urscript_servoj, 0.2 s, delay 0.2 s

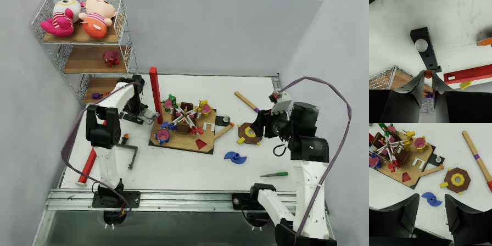R joints -5 52 72 -58 -22 -10, 230 -267 299, 77 30 -56, 32 -95 -7, 48. L joints -9 120 97 -69 -2 112, 409 283 68, -1 4 -100, -86 51 3, 15. Camera -160 31 953, 51 -2 -86, 1 -100 3
servoj([-0.0900, 0.9061, 1.2638, -1.0178, -0.3795, -0.1748]) # right
rq_move(114) # right
servoj([-0.1645, 2.0897, 1.6969, -1.2021, -0.0407, 1.9529]) # left
rq_move(211) # left

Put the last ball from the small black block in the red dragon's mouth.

rq_move(112) # right
servoj([-0.1654, 2.0555, 1.6917, -1.1968, -0.0422, 1.9466]) # left
rq_move(255) # left
